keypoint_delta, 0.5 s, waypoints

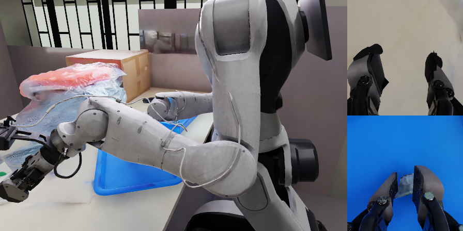R -191 515 847, -57 82 9, 13 -1 99, 19. L -373 357 426, -78 57 -26, -31 0 95, 51. Camera 534, 0 39 92, 100 0 0

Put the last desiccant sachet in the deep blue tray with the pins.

R501470498503500517498501479 L500500500499500505501500496
